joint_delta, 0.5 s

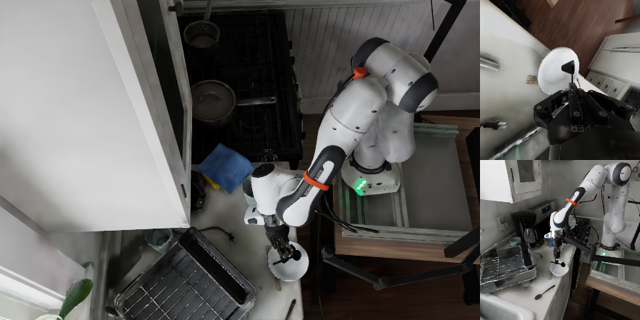R joints 21 3 22 -145 56 142 -43, 289 386 90, -26 49 -83, -56 63 54, 2. Camera 399 749 1418, 4 -47 -88, -100 -7 0

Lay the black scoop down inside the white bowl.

R499510500504501501497498
